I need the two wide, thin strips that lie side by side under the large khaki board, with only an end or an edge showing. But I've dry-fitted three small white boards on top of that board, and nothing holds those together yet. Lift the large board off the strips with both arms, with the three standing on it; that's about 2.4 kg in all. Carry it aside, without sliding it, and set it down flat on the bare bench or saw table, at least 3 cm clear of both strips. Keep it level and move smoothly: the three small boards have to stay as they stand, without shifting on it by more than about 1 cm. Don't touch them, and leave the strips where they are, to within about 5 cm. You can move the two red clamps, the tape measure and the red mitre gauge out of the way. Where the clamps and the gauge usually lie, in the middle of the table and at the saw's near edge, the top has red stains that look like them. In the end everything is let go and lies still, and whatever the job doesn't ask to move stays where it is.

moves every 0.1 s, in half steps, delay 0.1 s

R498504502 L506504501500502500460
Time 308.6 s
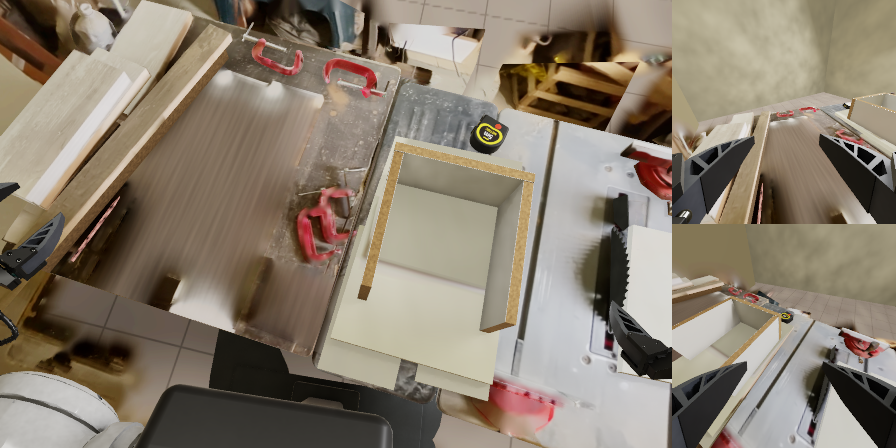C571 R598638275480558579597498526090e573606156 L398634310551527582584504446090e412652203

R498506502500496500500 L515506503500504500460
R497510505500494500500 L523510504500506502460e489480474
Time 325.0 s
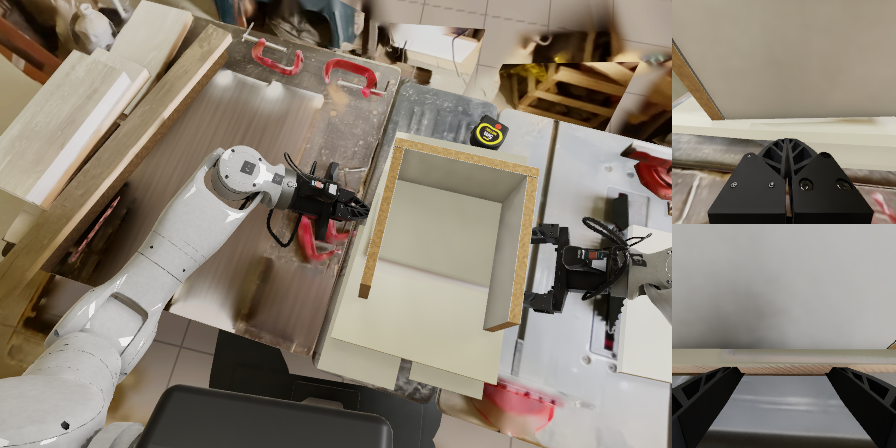C571 R576692299418552522525500597090e608602233 L517693325589545489482511402000e417654266

R481474520507500505500e501502494 L517472495501502494500
R481476520507500505500e501504494 L517472495501502494500
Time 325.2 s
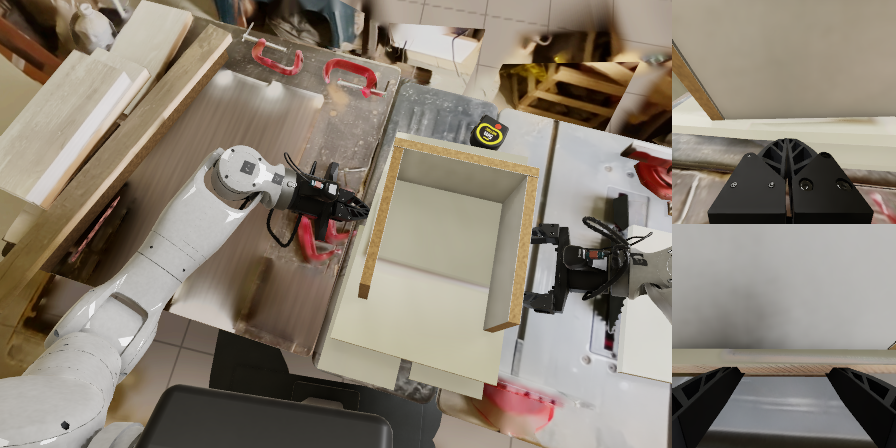C571 R576692300418553522525500597090e609602232 L517693325589545489482510402000e417654266

R481478520507500505500 L517474495500502492500
R481480518507498505500 L515478495501504494500
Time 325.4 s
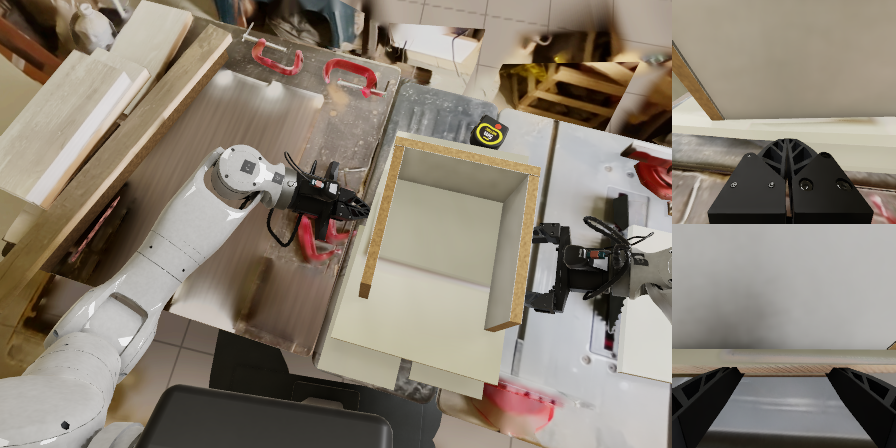C571 R576691300418553522526500597090e609602231 L518692325589545489483511402000e417654266

R481482518505498505500 L515478495501504494500
R481482516505498505500 L515478493501504494500
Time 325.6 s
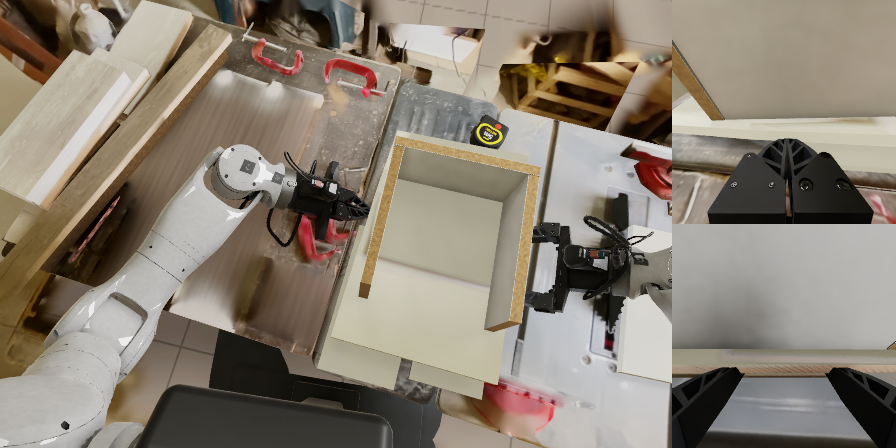C571 R576691300418553522526500597090e609602231 L517692325589545489482511402000e417654266

R481482516505498505500 L515478493500502492500
R481482516507498505500 L517478493500502492500
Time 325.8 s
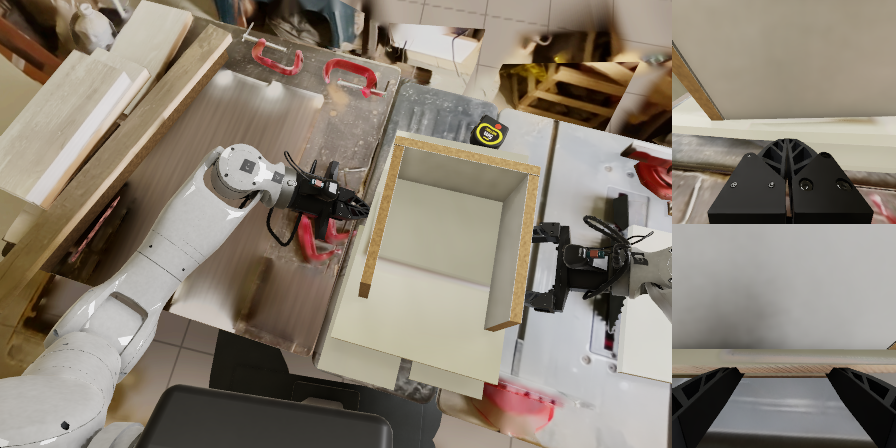C571 R576691300418553522526500597090e609602232 L517692325589545489482511402000e417654266

R481482518507498505500 L517478495501502494500
R481480518505498505500 L515476495501504494500
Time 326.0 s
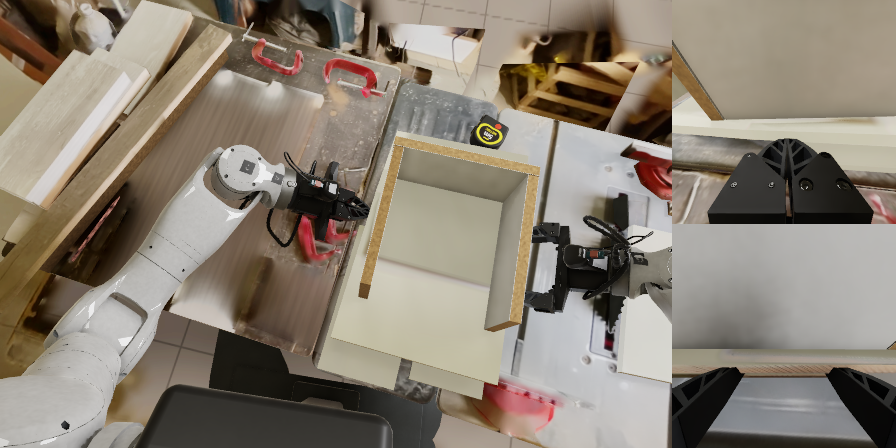C571 R576691300418553522526500597090e609602232 L517693325589545489483510402000e417654266

R481480516505498507500 L515476495501504494500
R481480518507498507500 L517478495501502494500
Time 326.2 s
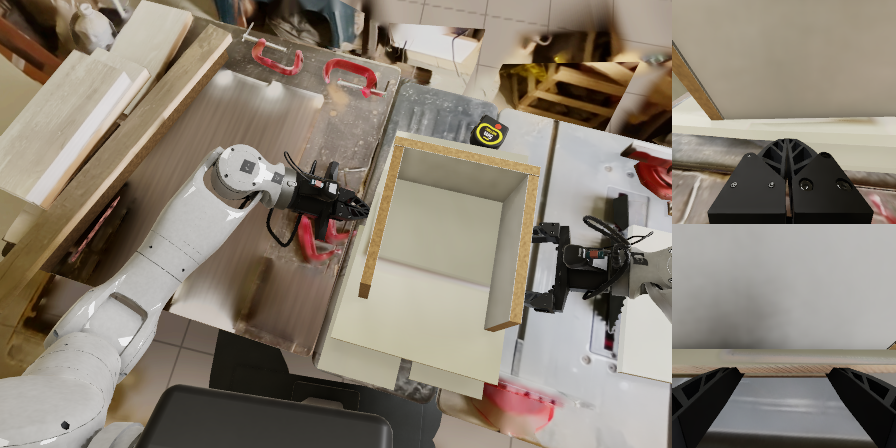C571 R576691300418552522526500597090e609602232 L517692325589545489482511402000e417654266

R483482518507498505500 L517480495501502494500
R483482518505498505500 L517480495501502494500
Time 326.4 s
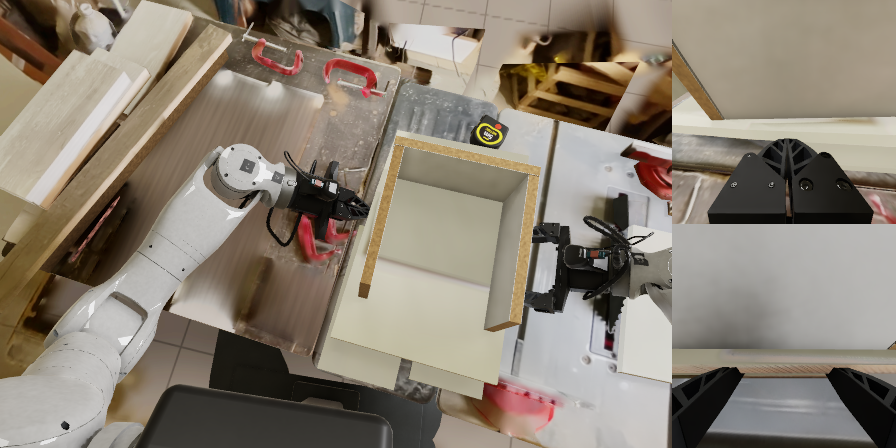C571 R576691300418552522526500597090e609602232 L517692325589545489482511402000e417654266

R483482518505498505500 L515478493501504494500
R483482518505498505500 L515478493501504494500
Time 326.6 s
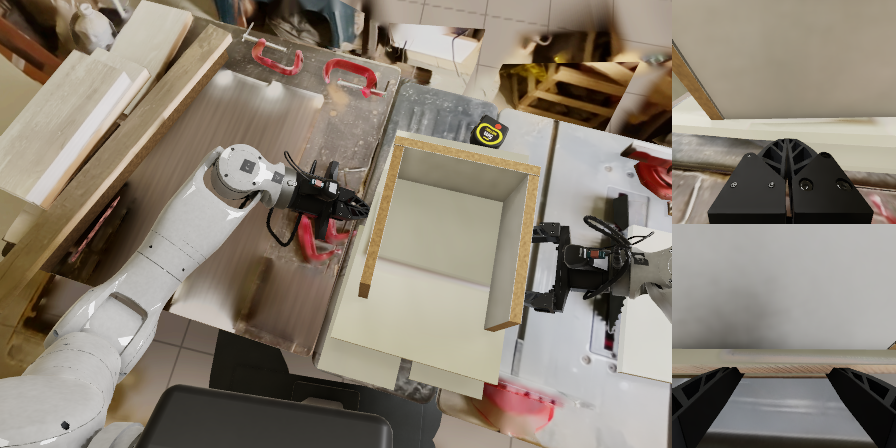C571 R576691300417552522526500597090e609602232 L517692325589545489482510402000e417654266

R483482516507498503500 L515478493501502494500
R483482518507498503500 L515478495500502492500
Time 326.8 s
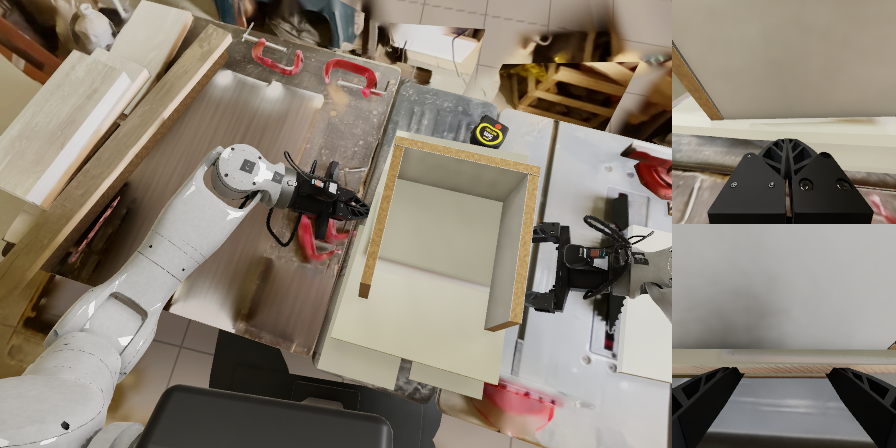C571 R576691300418552522525500597090e609602232 L517692325589545489482510402000e417654266

R481480518505500505500 L515480495500502492500
R481480518505500505500 L515480495501502494500
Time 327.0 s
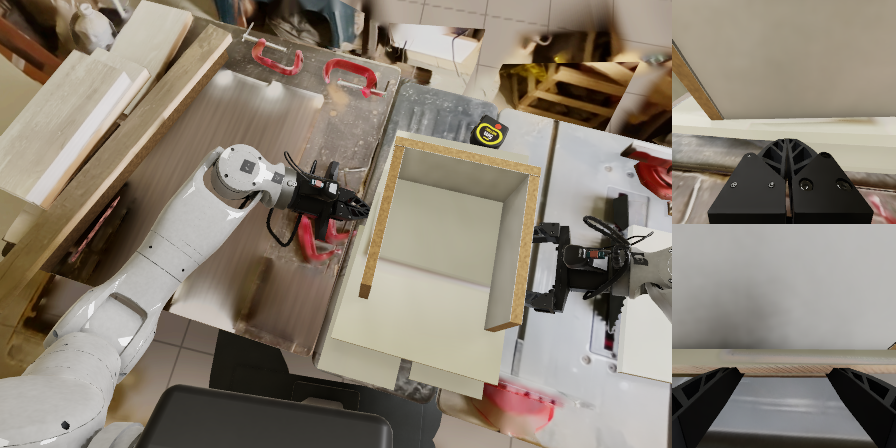C571 R576691300418553522525500597090e609602232 L518692325589545489482511402000e417654266

R481480518507498505500 L515480495501502494500
R483480518507498505500 L515480495501502494500
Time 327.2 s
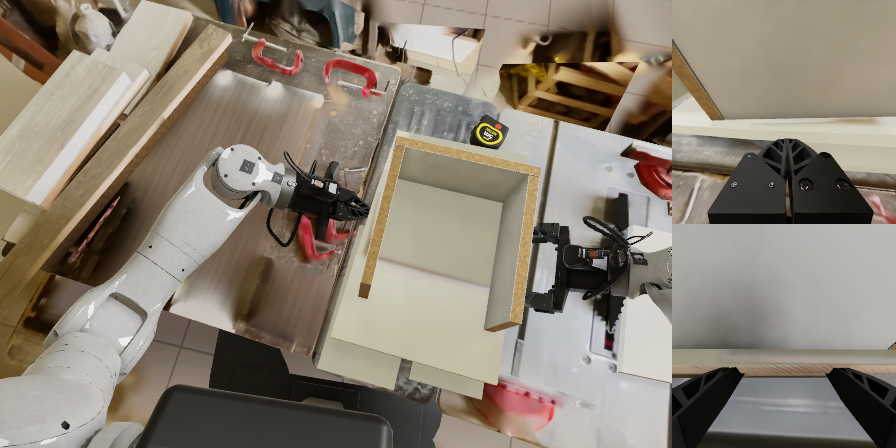C571 R576691300418553522526500597090e609602232 L517692325589544489483511402000e417654266

R483480518507498505500 L515480495501504494500
R479480518505498505500 L511476496501502496500
R475478519505498503500 L507474497
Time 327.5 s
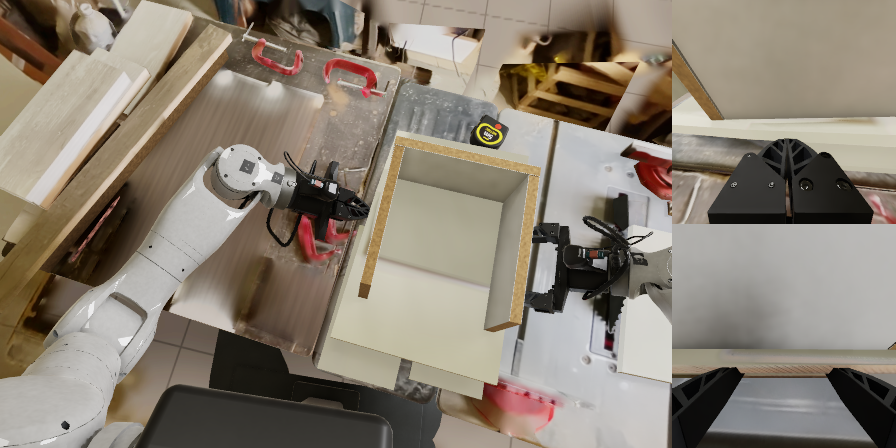C571 R576691300418553522526500597090e609602232 L517692325589545489482510402000e417654266

R467476521 L500472500506502497500
R461474522507500503500 L494472501506500499500
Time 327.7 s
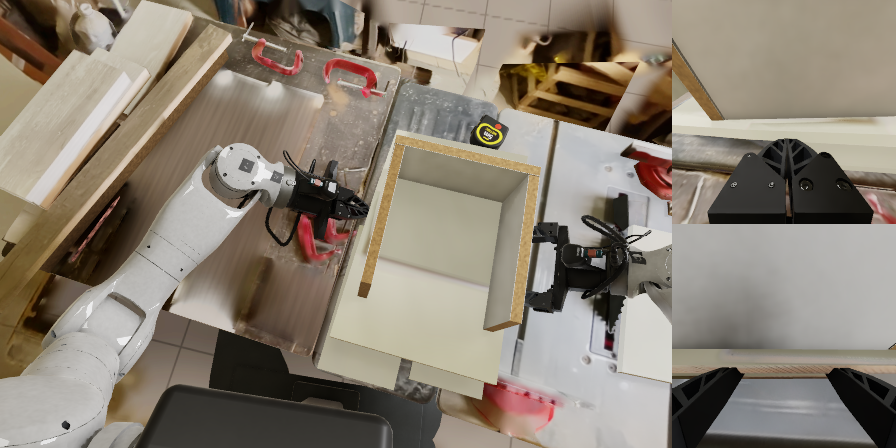C571 R575691300418554521526500597090e609602231 L516691325588546490483511402000e416654266

R457474520504500501500 L488472500506500501500
R455474521 L486474501504502501500
